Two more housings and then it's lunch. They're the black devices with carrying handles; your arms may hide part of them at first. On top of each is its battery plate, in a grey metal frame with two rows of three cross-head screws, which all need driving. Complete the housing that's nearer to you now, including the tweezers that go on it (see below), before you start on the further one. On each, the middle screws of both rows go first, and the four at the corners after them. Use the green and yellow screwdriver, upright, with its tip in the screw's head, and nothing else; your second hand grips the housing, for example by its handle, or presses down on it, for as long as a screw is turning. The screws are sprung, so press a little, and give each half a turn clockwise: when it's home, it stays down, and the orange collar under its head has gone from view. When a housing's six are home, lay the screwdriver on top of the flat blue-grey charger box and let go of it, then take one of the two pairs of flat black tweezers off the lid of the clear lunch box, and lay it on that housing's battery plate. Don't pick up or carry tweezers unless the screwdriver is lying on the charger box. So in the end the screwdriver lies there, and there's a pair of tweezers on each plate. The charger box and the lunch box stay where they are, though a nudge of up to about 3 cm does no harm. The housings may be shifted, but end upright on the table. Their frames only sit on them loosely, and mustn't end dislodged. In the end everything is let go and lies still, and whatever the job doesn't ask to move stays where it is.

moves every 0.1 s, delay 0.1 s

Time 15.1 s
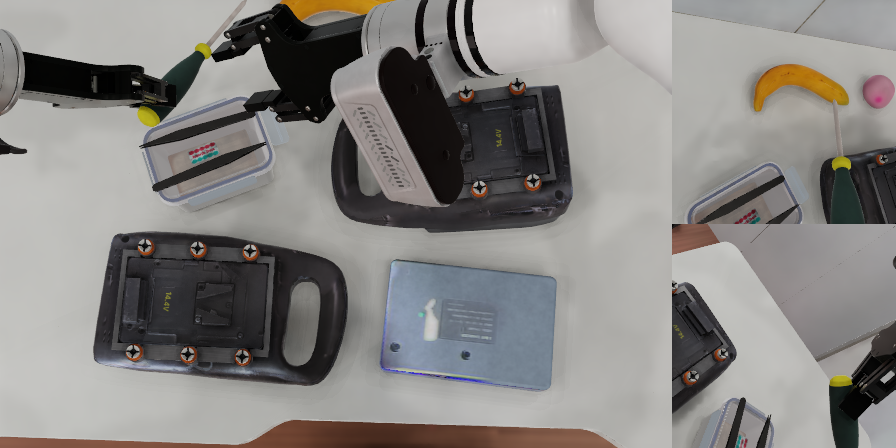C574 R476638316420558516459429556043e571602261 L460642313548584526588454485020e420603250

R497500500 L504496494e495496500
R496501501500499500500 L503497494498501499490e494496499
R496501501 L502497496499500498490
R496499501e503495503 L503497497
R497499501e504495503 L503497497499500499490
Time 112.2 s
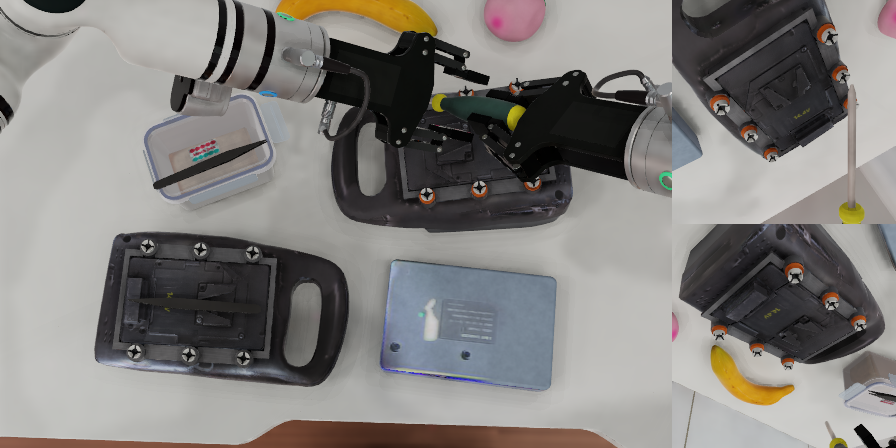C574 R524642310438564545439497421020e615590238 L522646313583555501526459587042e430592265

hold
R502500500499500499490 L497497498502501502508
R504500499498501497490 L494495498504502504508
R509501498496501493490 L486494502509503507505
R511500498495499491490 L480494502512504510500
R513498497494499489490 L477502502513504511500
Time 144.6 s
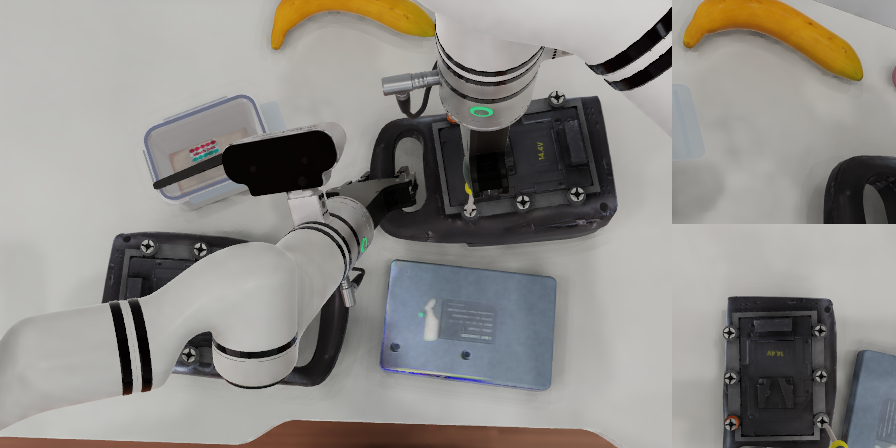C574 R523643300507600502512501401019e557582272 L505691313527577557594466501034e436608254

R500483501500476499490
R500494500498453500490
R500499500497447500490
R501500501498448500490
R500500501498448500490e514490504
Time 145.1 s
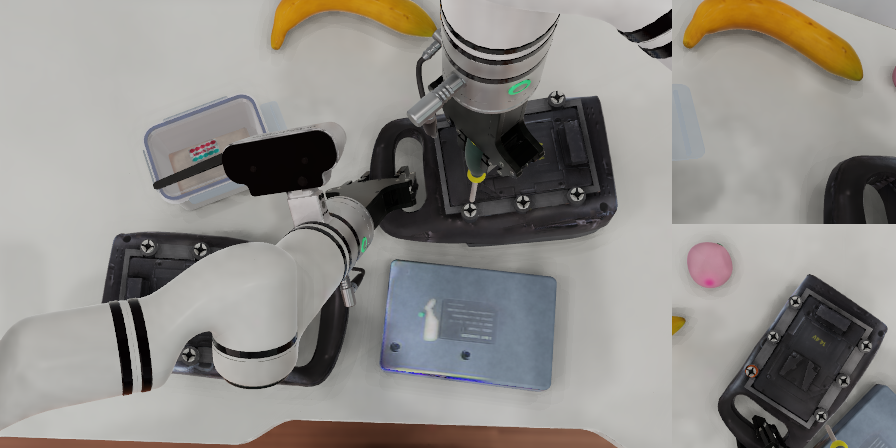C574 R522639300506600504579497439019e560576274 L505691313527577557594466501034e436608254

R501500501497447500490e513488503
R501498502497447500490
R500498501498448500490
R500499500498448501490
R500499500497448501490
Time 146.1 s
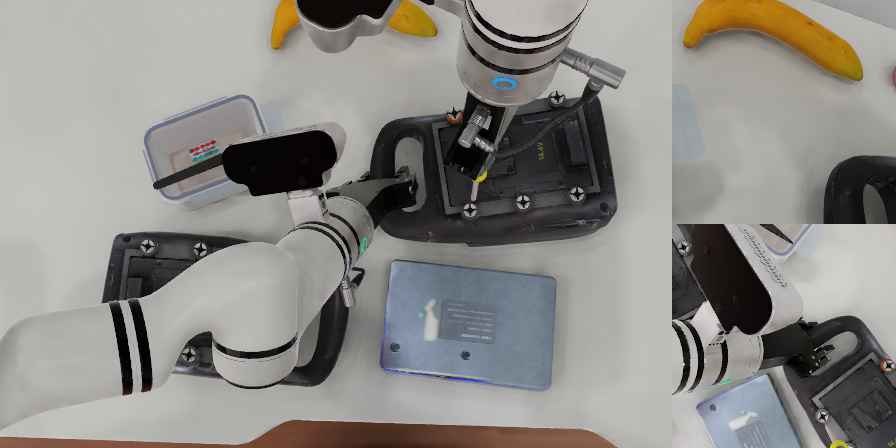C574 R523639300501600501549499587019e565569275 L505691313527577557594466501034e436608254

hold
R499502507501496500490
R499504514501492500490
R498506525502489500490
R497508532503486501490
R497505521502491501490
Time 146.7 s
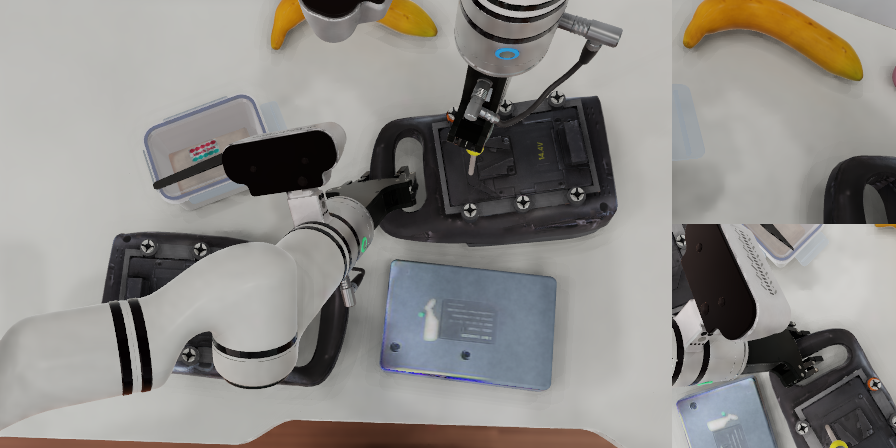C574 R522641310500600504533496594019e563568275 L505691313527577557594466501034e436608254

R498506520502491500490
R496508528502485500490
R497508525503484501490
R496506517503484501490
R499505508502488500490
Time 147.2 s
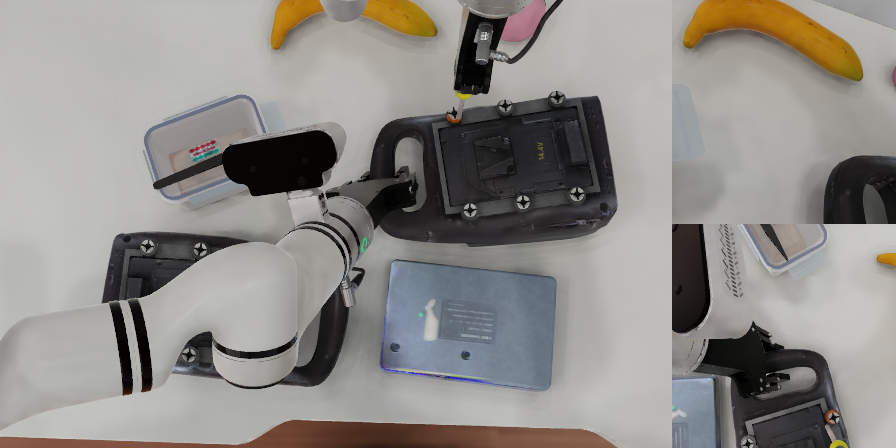C574 R521645321498600508507492599019e557567275 L505691313527577557594466501034e436608254

R499504502501492500490
R500505500500495500490
R501506501
R500507500
R501507500
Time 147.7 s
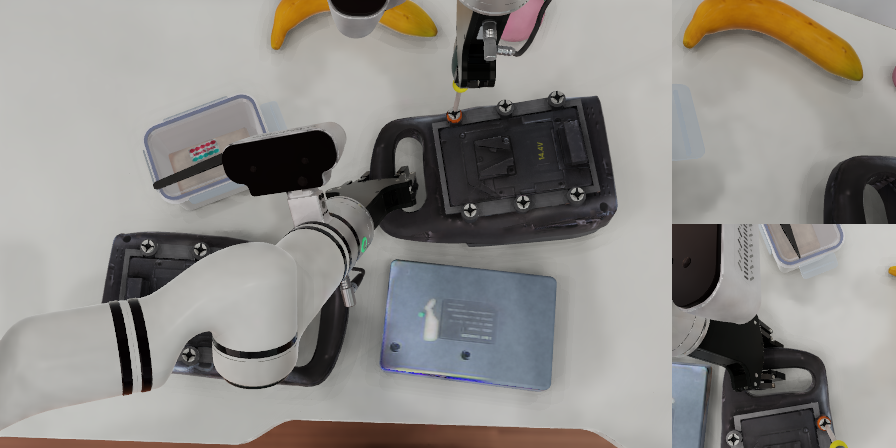C574 R521647322497600509500491600019e557568275 L505691313527577557594466501034e436608254

R501507500500505501490
R502507500500510501490
R501505499500530503490
R500503500500549505490
R501501500500552505490
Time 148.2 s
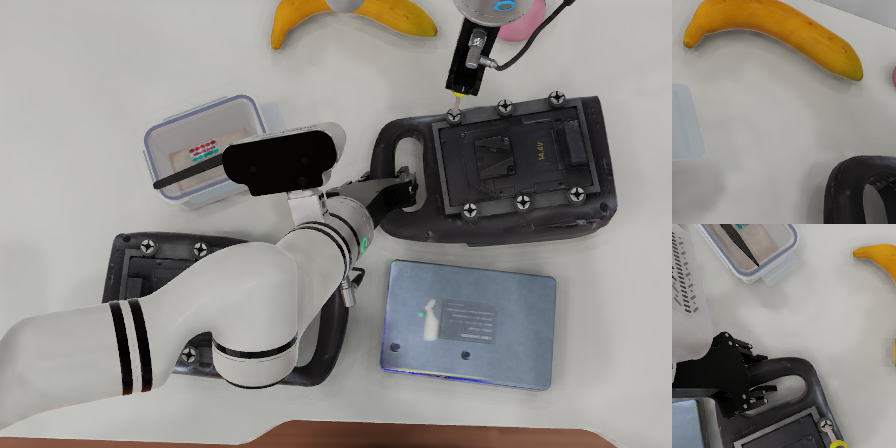C574 R521649322497599510545492589019e558570275 L505691313527577557594466501034e436608254

R501501499500552505490
R501502499501552505490
R501502499500552505490
R501502500500552505490
R500502499500552505490e492510497
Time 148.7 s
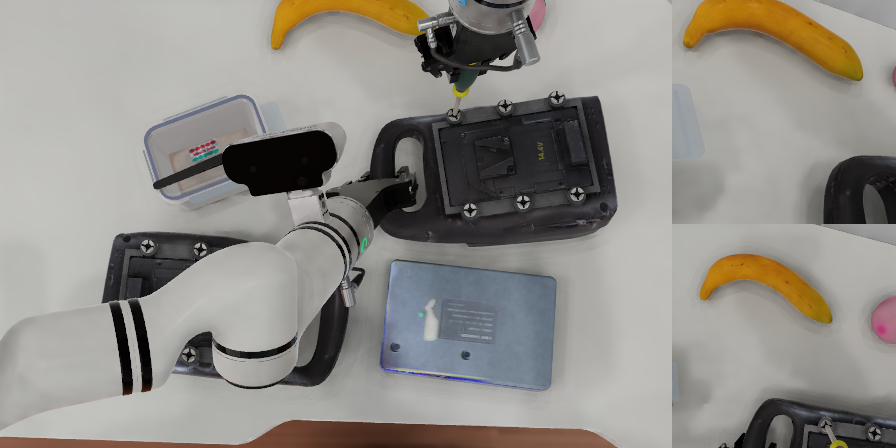C574 R521649323499599514600500506019e559573274 L505691313527577557594466501034e436608254

R500502499500552505490e491510497
R500502499500552505490
R500501499500552505490
R500502499500553505490
R500502499500553505490
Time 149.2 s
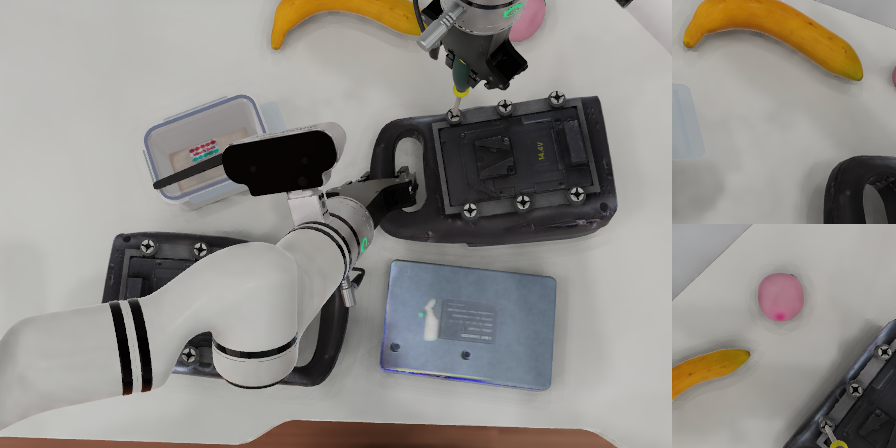C574 R522649322503599513555509417019e554575273 L505691313527577557594466501034e436608254

R499501499500552505490
R499501499500552505490
R499502499500553505490
R499492499500529503490
R500483498500504501490
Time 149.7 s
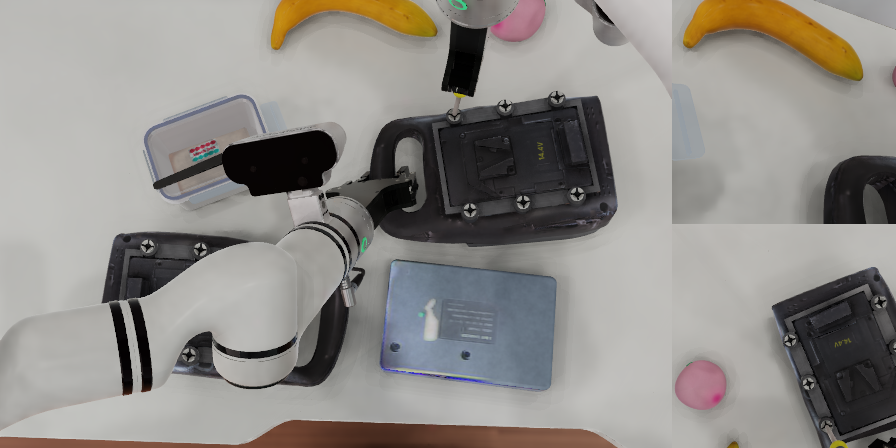C574 R522648322505599510471511405019e550573273 L505691313527577557594466501034e436608254

R500476498
R500474498
R499483499
R499494500
hold
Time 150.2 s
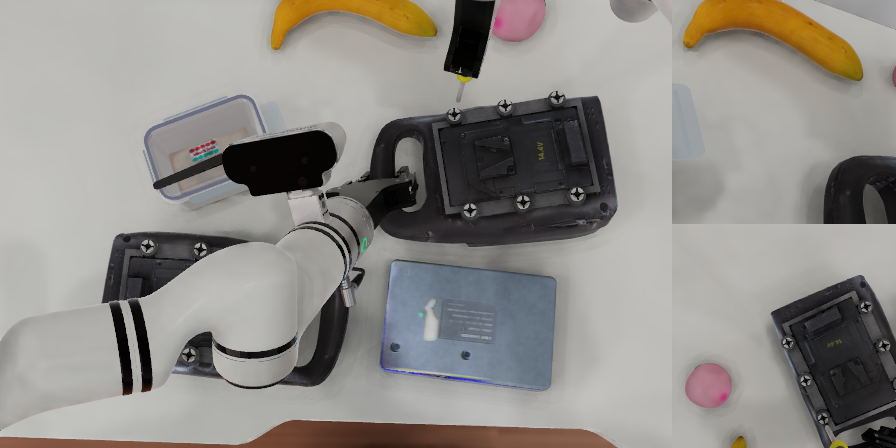C574 R522639321505599510472511405019e551570274 L505691313527577557594466501034e436608254

hold
R499499499500483498490 L500500500500500500517
R499499500500465496490 L500500500500500500517
R506501498502478500490 L498495496500500500515
R511503495504496504490 L495491491
R524506489507499507490 L491484488498498500491
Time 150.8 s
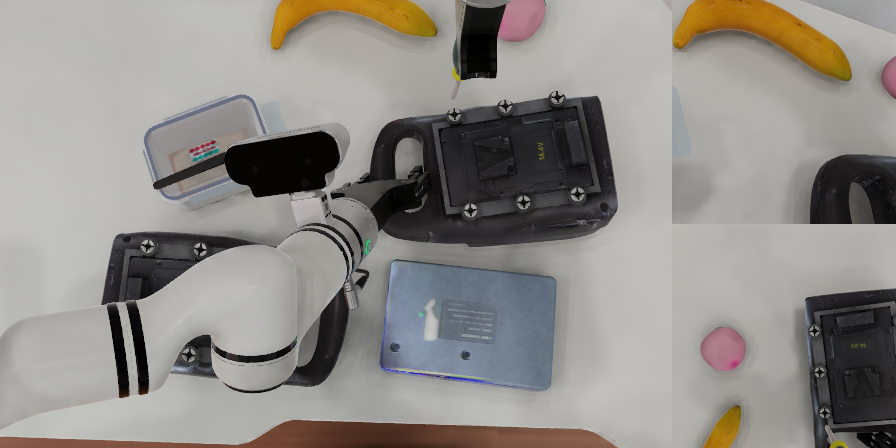C574 R522639320501599515503515401019e560575272 L507688312529577557594465500051e434607254

R531506486510498510490 L491477486497497498490
R538509484511498511490 L498475490494495495493
R536508485511498511490 L502477495491492494500e496483515
R526506489507500508490 L502484498494494496500e499485514
R525506489508500508490 L506483500494495495500
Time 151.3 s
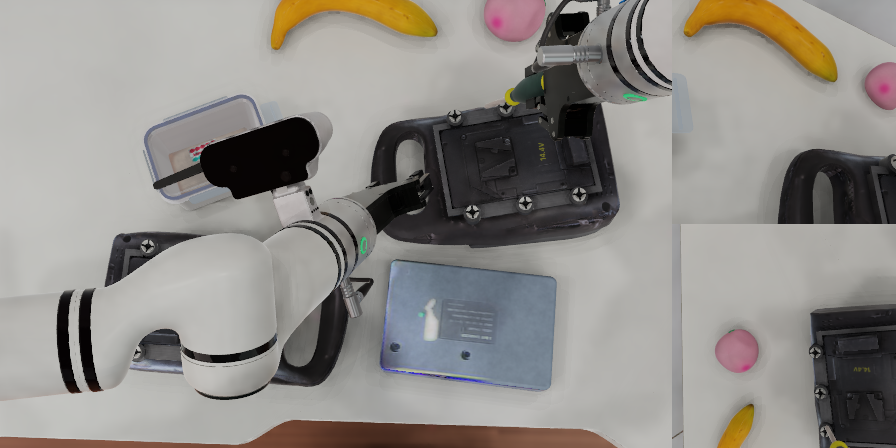C574 R537642313483593533503533406019e587594260 L509676307533579552589456510041e431603257

R527505487511497510490 L509480500490493492500
R526506489507499507490 L508484501493495494500
R524506488508500509490 L508484499492494494500
R525505486512498512490 L512478498488492491500
R524511485512499513490 L517474498488491489500
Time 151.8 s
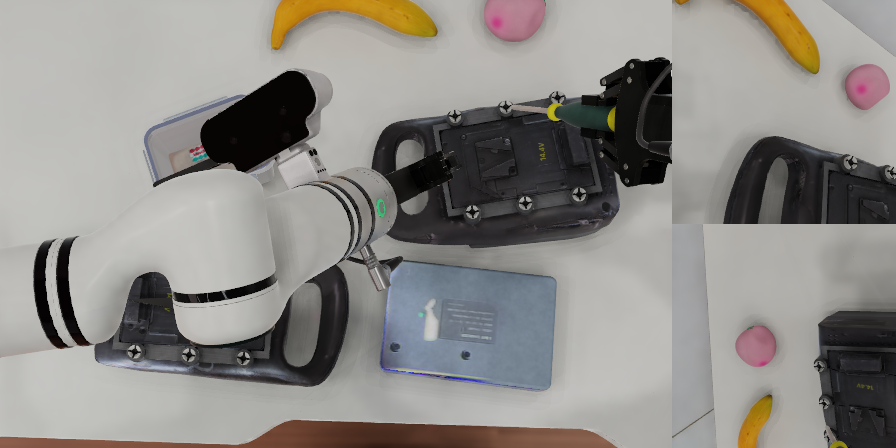C574 R548643307465580549501552415019e601606234 L517665306541581542579446528041e432598262

R513511488512499514490e496523418 L518478497487491490500
R505511489512499515490e484519426 L522482494487492490500e508488511
R502511490512500515490 L524483493487491489500e509491509
R501511491512500515490 L527482494488492489500
R500511491511499516490 L528483493488492489500
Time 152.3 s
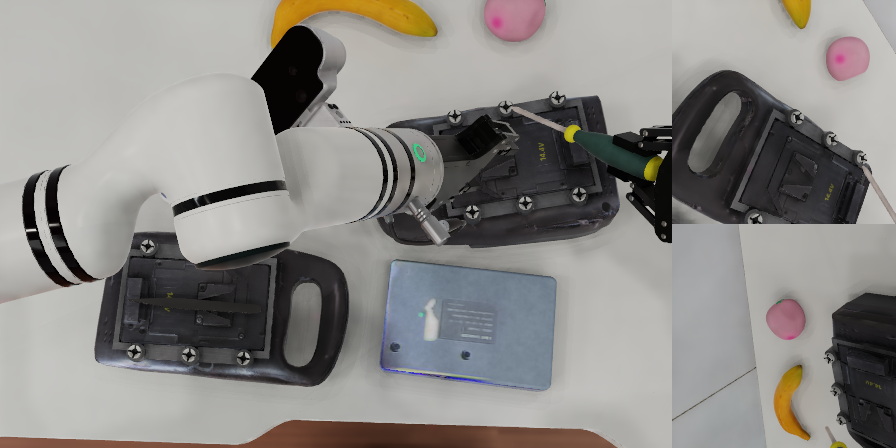C574 R550648302445555563493572431019e598614201 L529653304552580531560440553041e436594266

R501510492510499515490 L528485491488492489500
R501508493510500515490 L525487492489492490500
R501505496507500512490 L518491494492495492500
R500503497503500508490 L512494495494497495500
R499500499502500504490 L507502499497498498500e504498502
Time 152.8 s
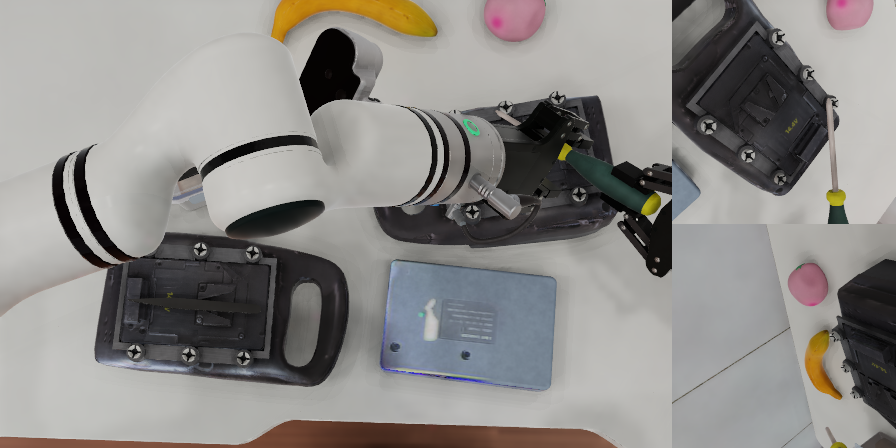C574 R551652298435532569480580444019e590616192 L542646300562575524543442569041e441595266

L506509501e505498502
L506513503
L507512503
L507510502
L505509502
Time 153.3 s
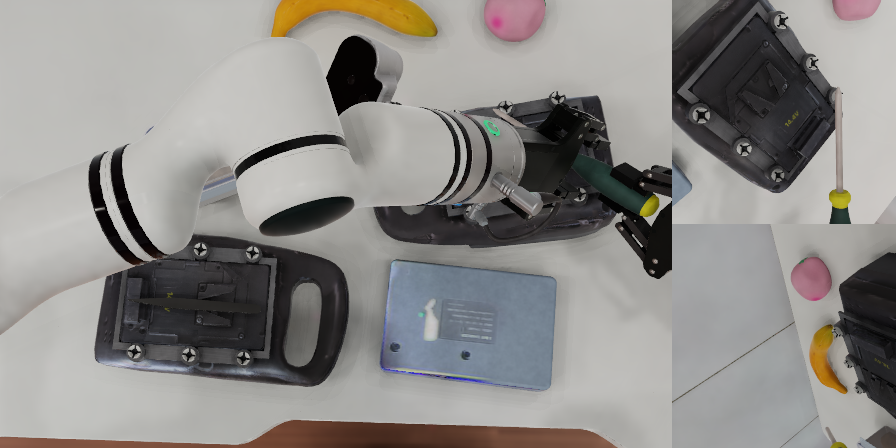C574 R550652298434531569479580444019e589617192 L545650302562575524543442569041e444596266

Re505497499 L504508501
Re506497499 L502506501
L501505501
L501506501e502495503
L502506500e502495504
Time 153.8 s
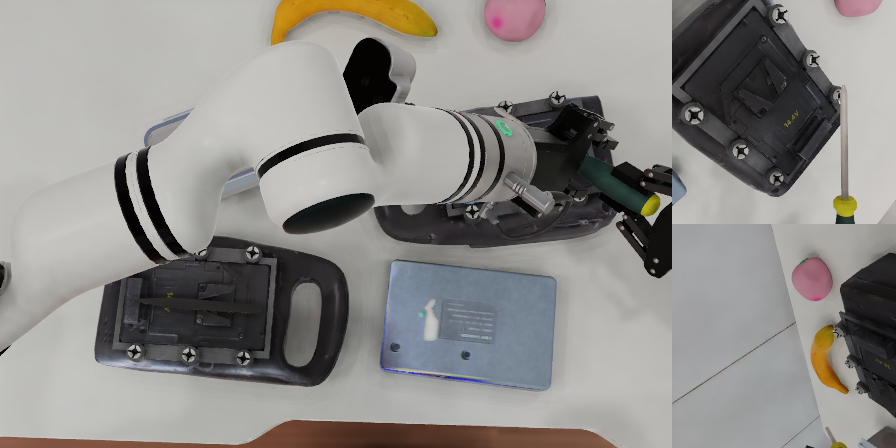C574 R551652298434531569478580444019e590616192 L547653302562575524543442569041e446596266

L501505502
L500505502
L500504500499500501460
L499503500499500501460
L499502500499500501474
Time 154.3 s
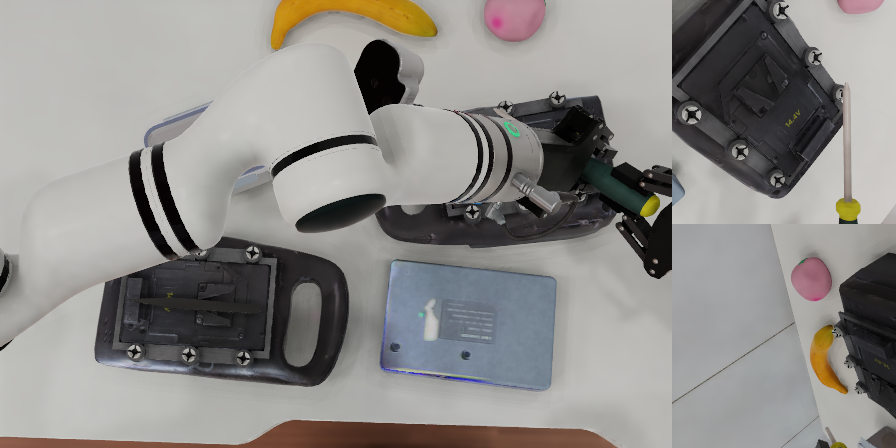C574 R551652299435530569478580444019e590616192 L548654302562575524544442569017e447595267

L498502500499499500484
L498502500500499500484
L498501500500500500484
hold
hold
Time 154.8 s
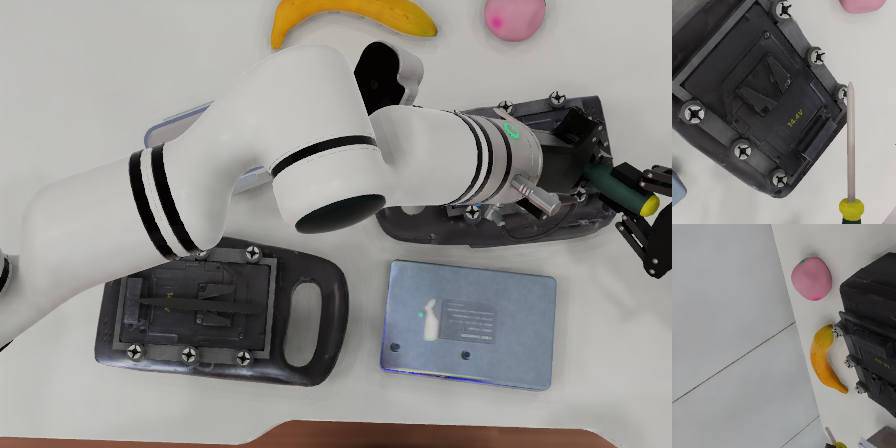C574 R550652298434531569479580444019e591616192 L548654302562575524544442569017e447595267

hold
hold
R501500501500500499524
R501500501500500499524
R500499501501500500519
R499498500
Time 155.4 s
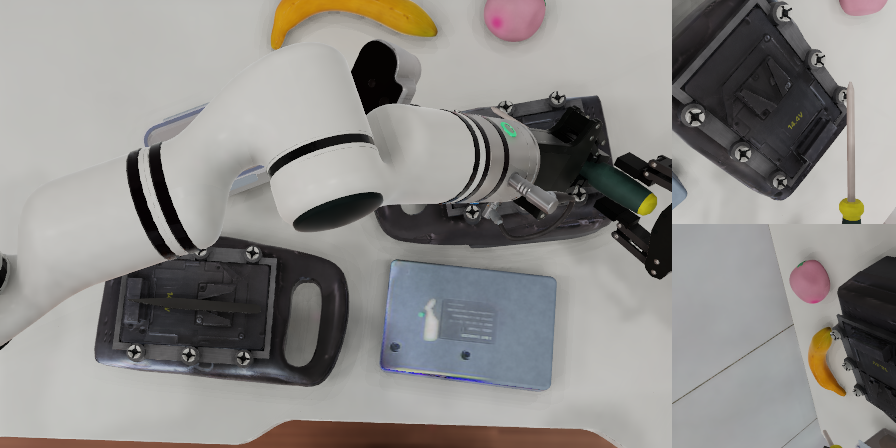C574 R551652298435531569479580444041e591616192 L547654303562575524543442569017e447595267

hold
hold
hold
R507497494 L498502501499499501490
R514494487 L494503502
R524492487 L490507496497498504490
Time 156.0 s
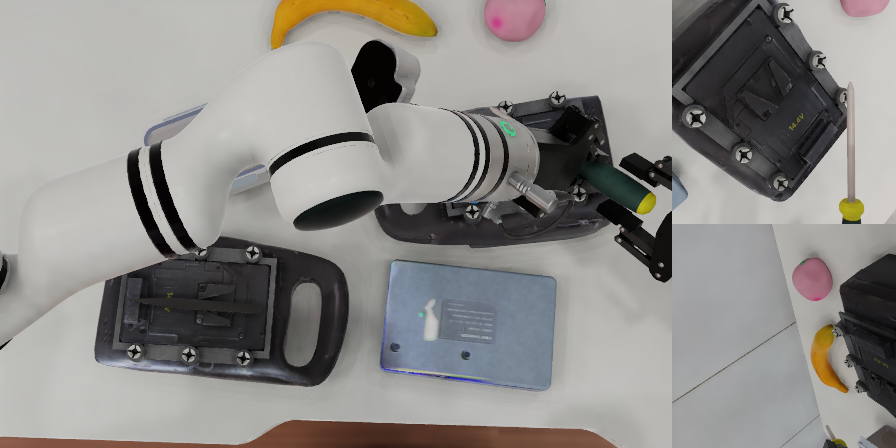C574 R553651296435530569478580444041e592615191 L547654303561575524543443570017e447595267

R530490490 L486511490496497506490
R531492492 L488510488496499506490
R526494495 L486514482494497508490e504493504
R522495499 L485518475492495511490
R517495502 L488514476494498510490
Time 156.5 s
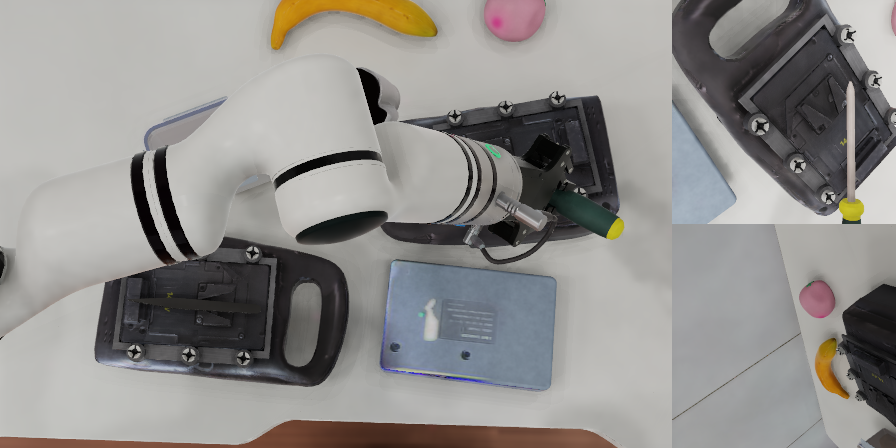C574 R567647293435531569478580444041e597611189 L540661295549585519544457578017e448594268

R508497501 L489516476494497510490
R502499500 L487520474492496511490
L489518477493497509490
L490520479494496510490
L489526477492496511490e521493502
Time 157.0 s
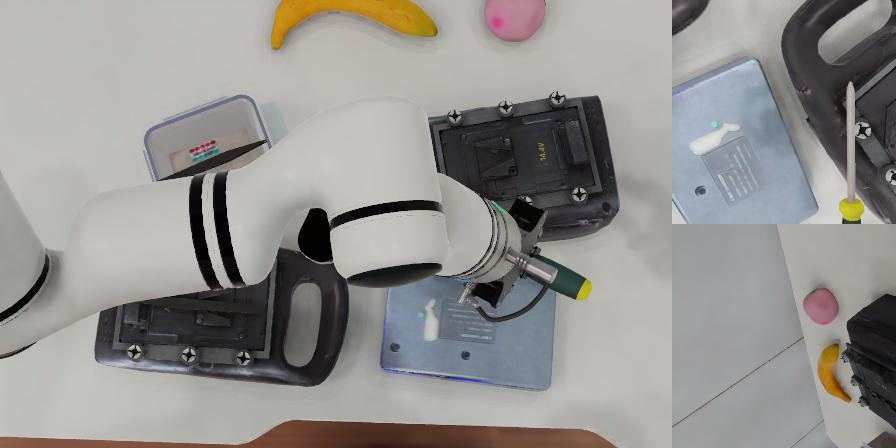C574 R569646293435531569478580444041e599610190 L534671284533594512544474586017e455593268

L492522479493497509490e518492503
L495519486494496508490
L497520486494496509490
L495519485494497509490
L497511489496499505490
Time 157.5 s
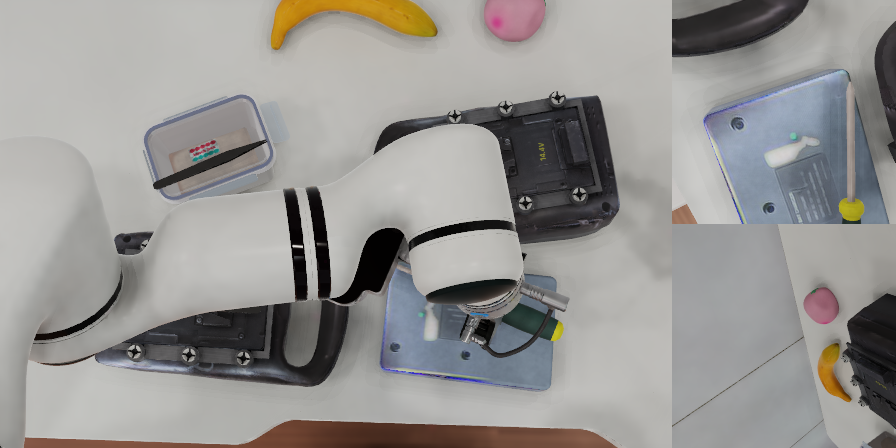C574 R569646293434531569479580444041e599610190 L530682276517599502540491591017e465592267

L497509493497499504490e513492500
L497511496497499505490e515491500
L501509499498499503490
L501507496498499503490
L501505496
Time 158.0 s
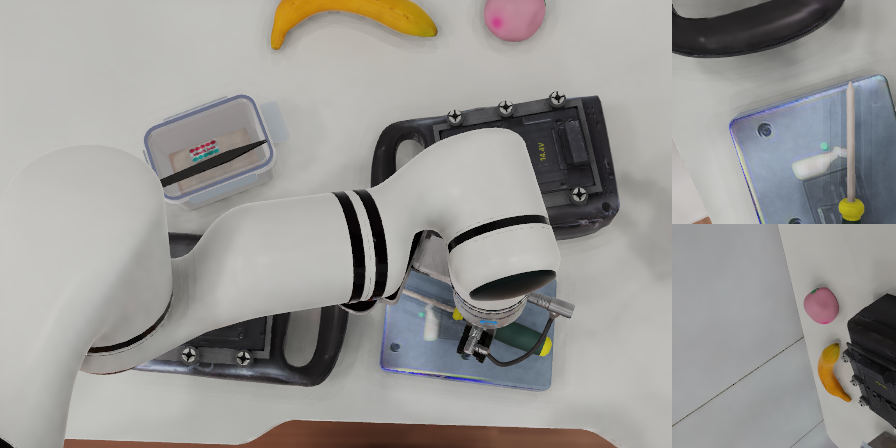C574 R569646293434531569479580444041e599610190 L529687275510600498539498592017e471590265

L501504497
L500504498499500501490e505494501
L500505499e505493502
L501503501
L500503501
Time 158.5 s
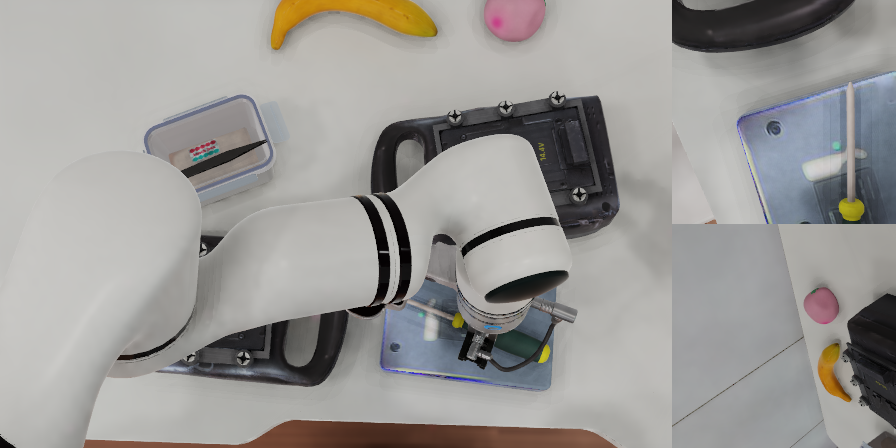C574 R569646293434531569479580444041e600610190 L529689274508600497539500592017e474589265

L501503500
L501503499499500500519
L500501499499500500519
L501500499500499500515
hold
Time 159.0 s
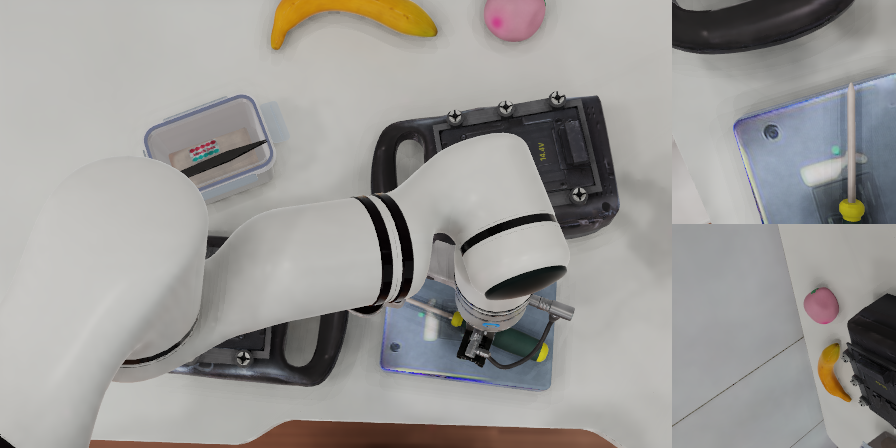C574 R569646293434531569479580444041e600610190 L529690274508600496538500593035e474589265

hold
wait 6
L500493501
L500486501
L492476505500498499489
L485470508500496499489
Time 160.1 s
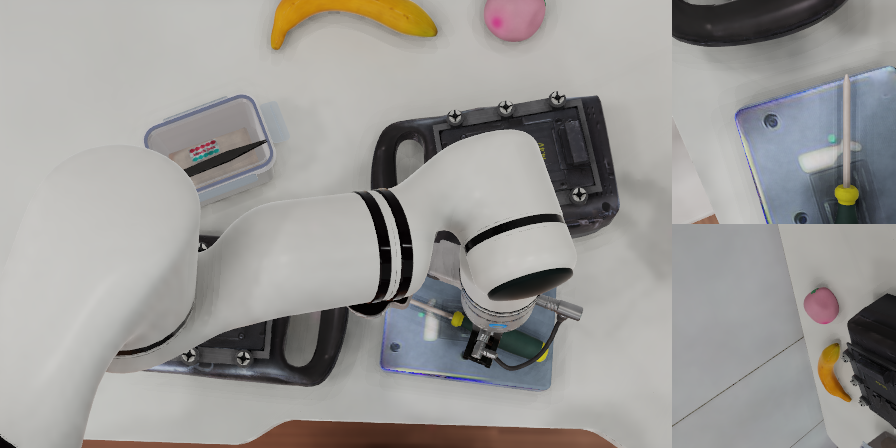C574 R569646293434531569479580444041e600610190 L529683274511599497537499593029e469587267

L474474515500493498492
L470480518500491497500
L468485519500491498500e462487511
L468487518500491498500e462489507
L469488519500490496500
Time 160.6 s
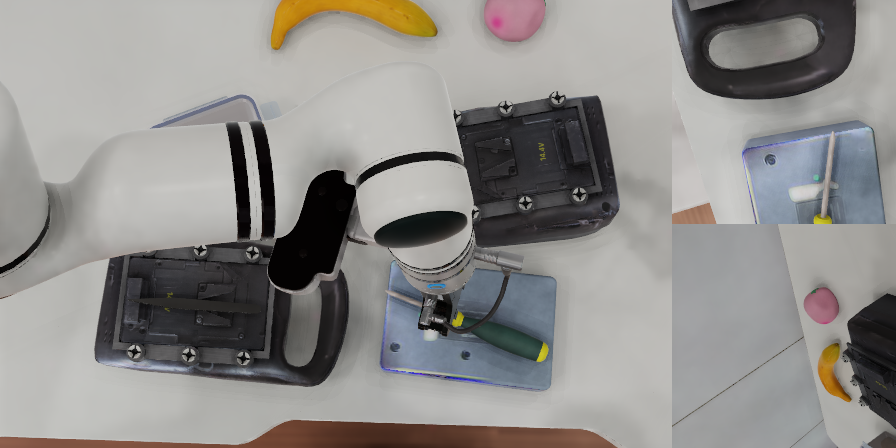C574 R569646293434531569479580444041e600610190 L515674281517599498523498597024e452581273

L468489520501489495500
L480493513501493497500
L479496514500494498500
L475496516500492496500
L466497520500489496500
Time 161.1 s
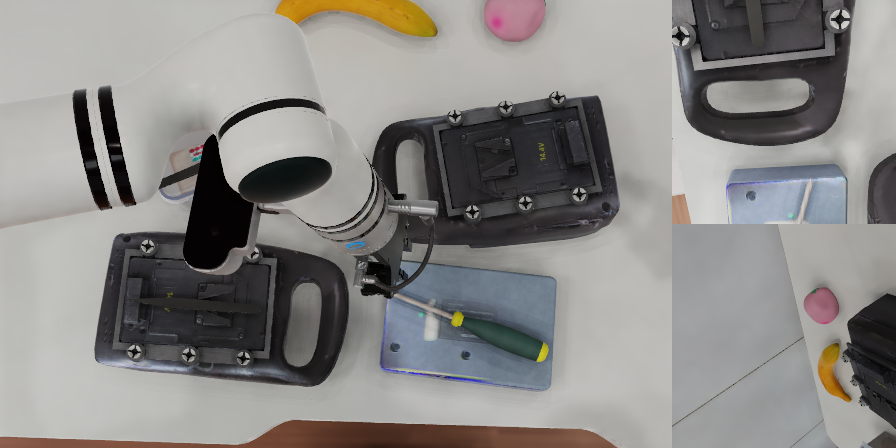C574 R569646293434531569479580444041e600610190 L505671289522597501511496599024e438580272

L479498512500493497500
L478499512500493497500
L474499515500492496500
L465501520500490497500
L479500513500493497500
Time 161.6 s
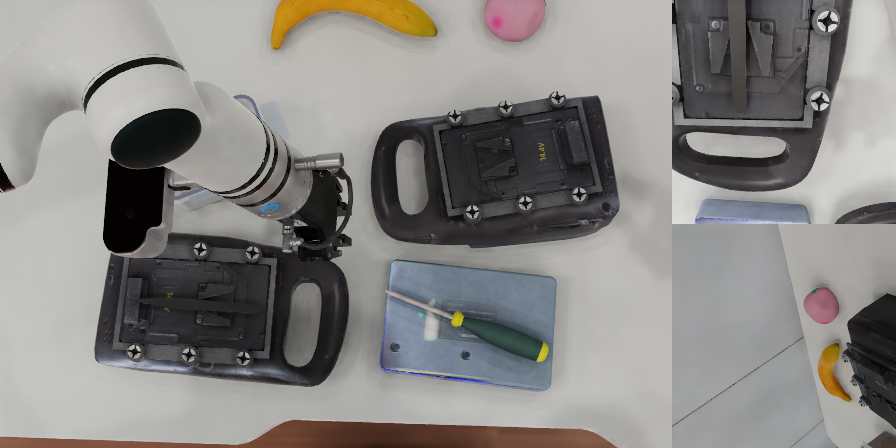C574 R569646293434531569479580444041e600610190 L492670296528596505497496600024e424580268

L478501513500492497500
L473500516500491496500
L464501519500489496500
L479501511500493497500
L479503511499493497500
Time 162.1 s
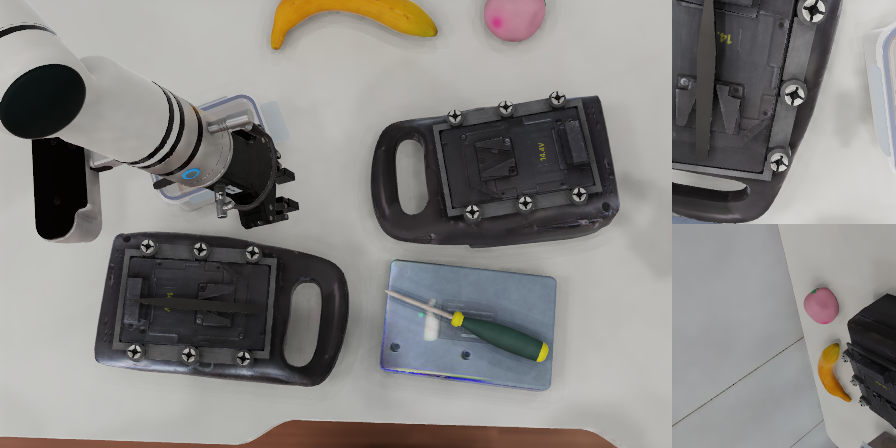C574 R569646293434531569479580444041e600610190 L480670303533594509484496599024e414581262

L475503516500491496500
L468504517500489497500
L475503513500491496500
L479503511500492496500
L483503508499493497500
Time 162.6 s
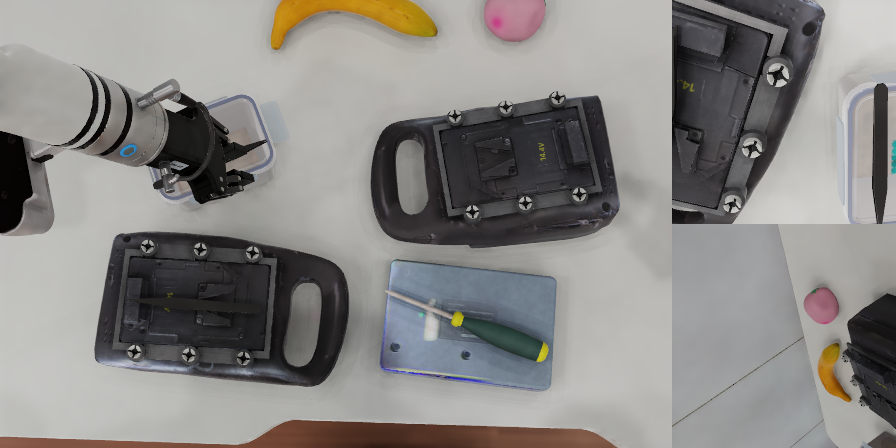C574 R569646293434531569479580444041e600610190 L469672310538591514470498595024e409582257

L486503507499495498500
L489502506500496499500
L492502503500497499500
L493501504500497499500
L493501504500497499500
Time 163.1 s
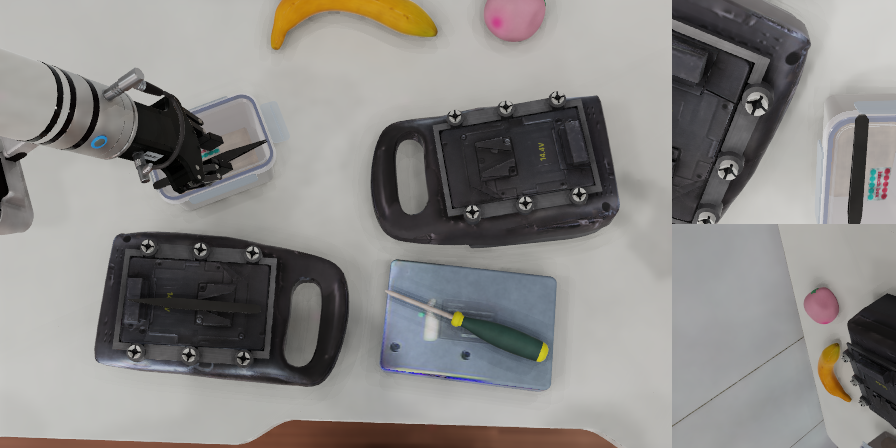C574 R569646293434531569479580444041e600610190 L464673313539591516464499593024e408583255

L494500503
L494501503500498499500
L493501503500497499500
L494501503
L496500502
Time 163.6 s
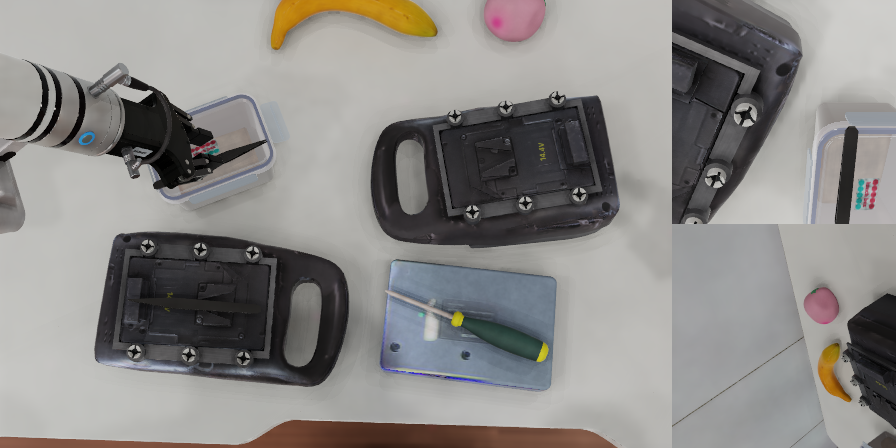C574 R569646293434531569479580444041e600610190 L462673314540590517461500592024e407584255

L498500501
hold
hold
L499502500
L499504500
L499506500
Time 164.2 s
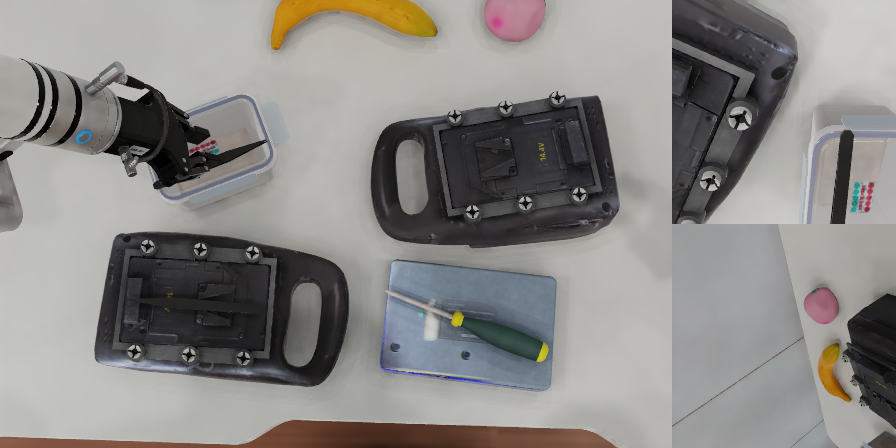C574 R569646293434531569479580444041e600610190 L462674315540590517461500592024e407584255

L499506500
L499506499
L498507499
L498506500
L499506500
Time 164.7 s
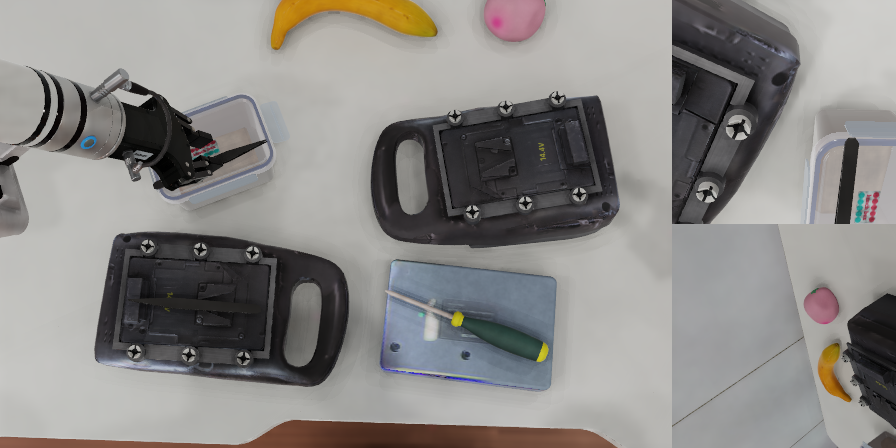C574 R569646293434531569479580444041e600610190 L461676315540590517461500592024e408586254

L499506500
L499506499
L499506499
L499506500
L498507500
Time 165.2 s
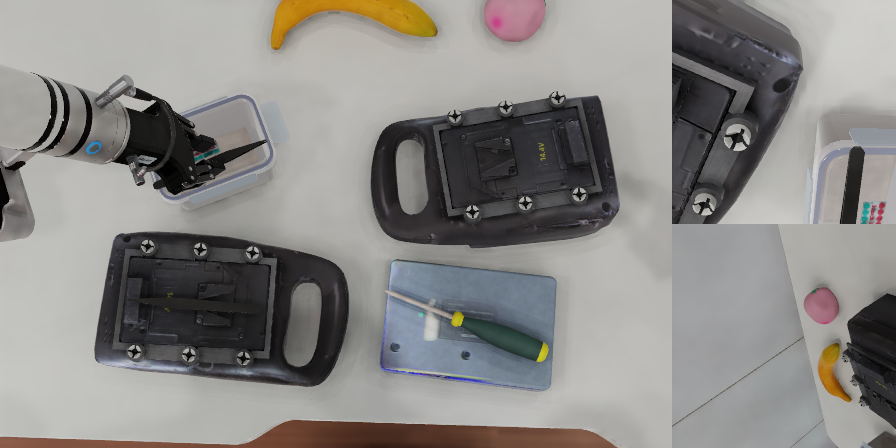C574 R569646293434531569479580444041e600610190 L462679315540590517461500592024e409587254

L498506500
L499504499
L499503500
L499503500
L499503500
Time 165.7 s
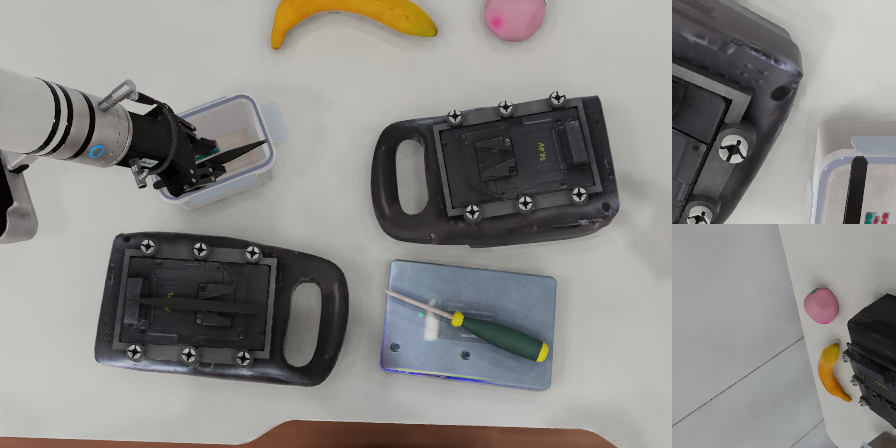C574 R569646293434531569479580444041e600610190 L461681315540590517461500592024e410588254

L499503500
L499503500
L499503499
L499503499
L499503499
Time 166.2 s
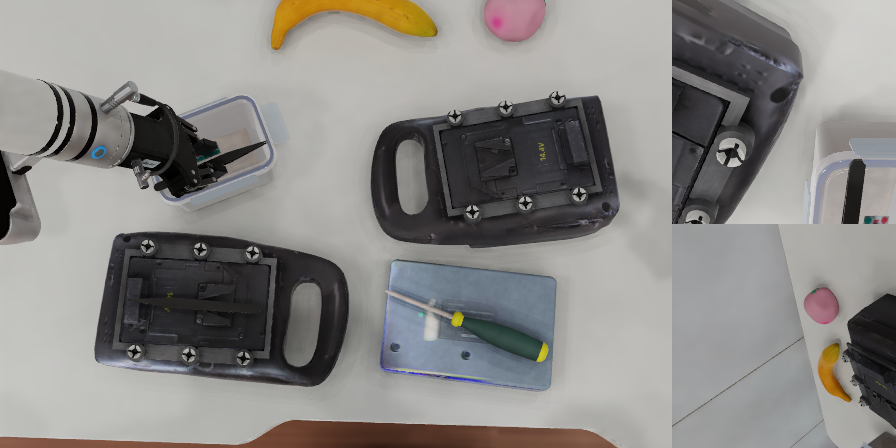C574 R569646293434531569479580444041e600610190 L462682315540590517461500592024e410589254

L499504499
L498504499
L500500500
hold
hold
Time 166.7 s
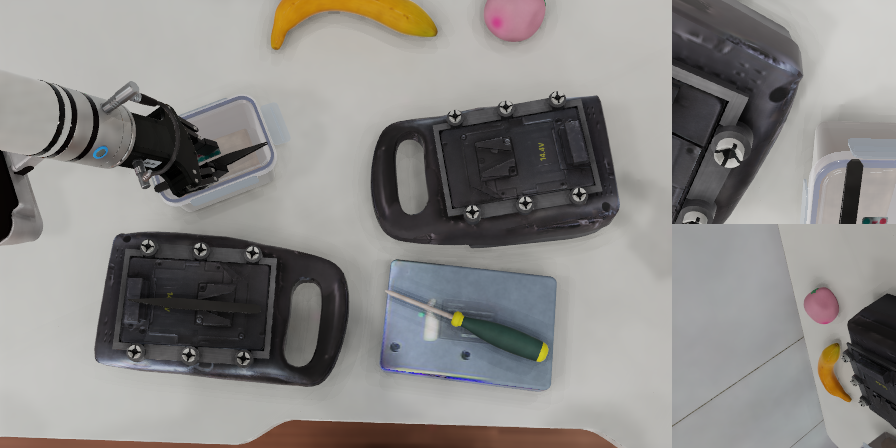C574 R569646293434531569479580444041e600610190 L462682315540590518460500592023e410589254

hold
L500501499500500500483
L499501499500500500483
L499501500500500500492
L500501500
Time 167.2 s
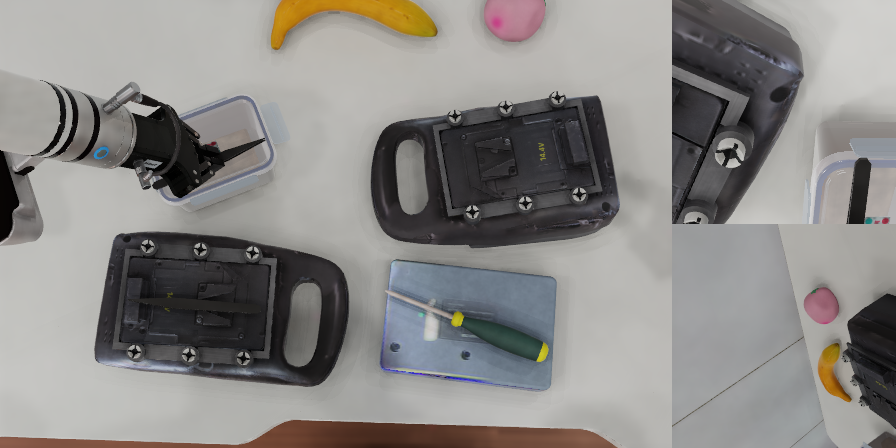C574 R569646293434531569479580444041e600610190 L462682315540590518461500592009e410589255

hold
hold
L500495500
L500488500
L499474500
L499463500
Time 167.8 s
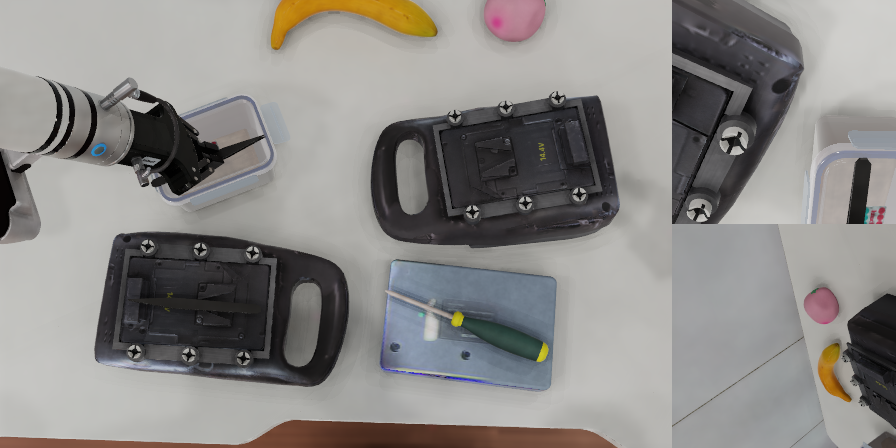C574 R569646293434531569479580444041e600610190 L462677314540590518460500592009e409587254

L498475501
L498492500
hold
hold
hold
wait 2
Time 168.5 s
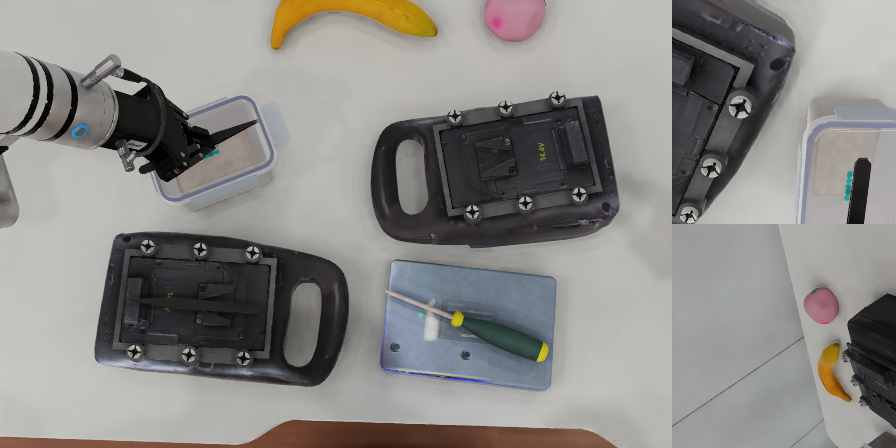C574 R569646293434531569479580444041e600610190 L462671315540590518460499592009e407583255

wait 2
L507498500
L515496500500501499500
L527495501
L534495501501501498500
L533494503502502498500
